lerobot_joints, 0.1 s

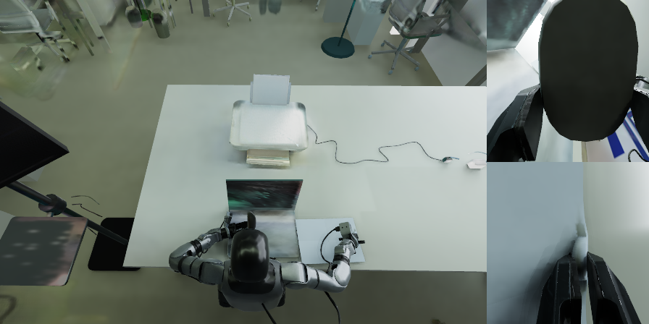R joints 0 -60 4 28 23 24 0, 211 -506 15, 49 -58 -65, 2 -74 67, 9. L joints -27 61 -60 -9 -94 -3 -44, 212 9 119, 23 -96 14, -63 -4 78, 64. Camera -92 21 1204, 51 2 -86, 3 -100 -1
{"right_j1.pos": 0.0, "right_j2.pos": -59.5, "right_j3.pos": 3.9, "right_j4.pos": 28.3, "right_j5.pos": 22.7, "right_j6.pos": 24.1, "right_j7.pos": -0.1, "right_grip.pos": 11, "left_j1.pos": -26.9, "left_j2.pos": 61.2, "left_j3.pos": -59.6, "left_j4.pos": -8.6, "left_j5.pos": -93.7, "left_j6.pos": -2.5, "left_j7.pos": -44.1, "left_grip.pos": 81}

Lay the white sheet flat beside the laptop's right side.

{"right_j1.pos": -0.9, "right_j2.pos": -59.9, "right_j3.pos": 4.4, "right_j4.pos": 31.9, "right_j5.pos": 21.8, "right_j6.pos": 23.5, "right_j7.pos": 0.8, "right_grip.pos": 0, "left_j1.pos": -26.9, "left_j2.pos": 60.7, "left_j3.pos": -59.8, "left_j4.pos": -9.9, "left_j5.pos": -93.1, "left_j6.pos": -2.7, "left_j7.pos": -43.9, "left_grip.pos": 29}
